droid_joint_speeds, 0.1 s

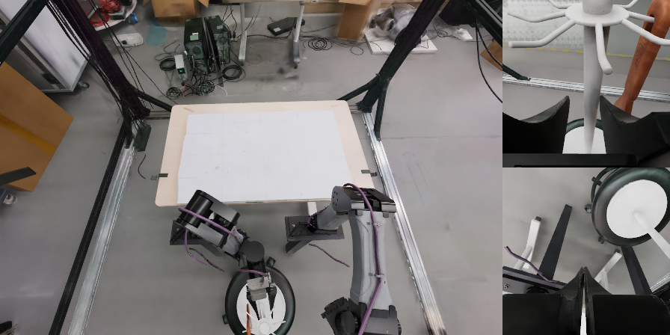R joints 173 91 76 -68 -5 -31, -275 -196 147, -14 -7 -99, -43 90 -1, 0. L joints -119 103 19 84 52 0, -285 -7 118, -99 -16 0, -16 99 0, 37. Camera -196 29 911, 47 -1 -88, -3 -100 0

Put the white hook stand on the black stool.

[0.00, 0.00, 0.00, 0.00, 0.00, 0.00, 1.00, -0.01, -0.01, 0.00, 0.00, -0.01, 0.00, 0.58]
